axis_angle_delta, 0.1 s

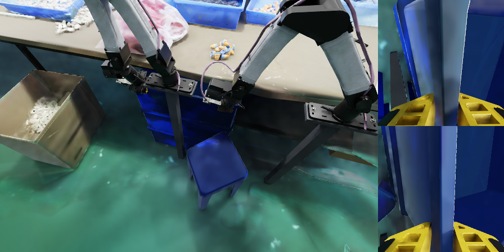R 66 87 -105, 53 22 -82, 84 1 55, 19. L 54 477 -96, 44 -5 -90, 90 2 44, 18. Camera -493 54 501, 53 20 -82, 31 -95 -3

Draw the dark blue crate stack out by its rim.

right position: -3.7 0.2 1.5; rotation: 0.12 0.99 0.00 6.1; gripper: 0.3
left position: -0.3 1.0 1.4; rotation: 0.97 -0.25 0.00 2.2; gripper: 0.4
